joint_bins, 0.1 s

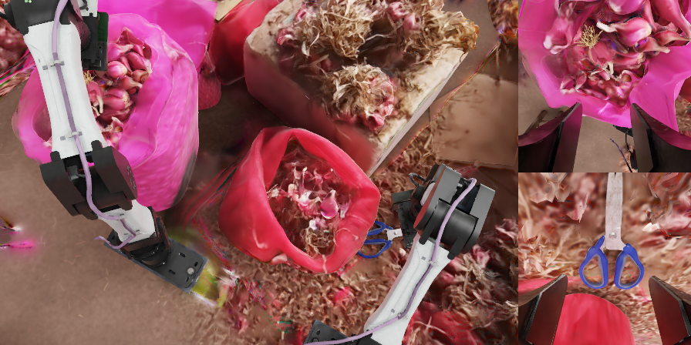R joints -1 155 80 -9 6 50, 384 -230 76, 10 -10 -99, -78 -63 -1, 87. L joints 45 91 103 -81 -1 18, 206 457 566, 24 26 -94, 47 -87 -12, 49. Camera -68 -54 1385, 29 16 -94, 48 -88 0

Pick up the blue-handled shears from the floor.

129 130 129 129 128 129 255 128 128 128 128 128 128 145
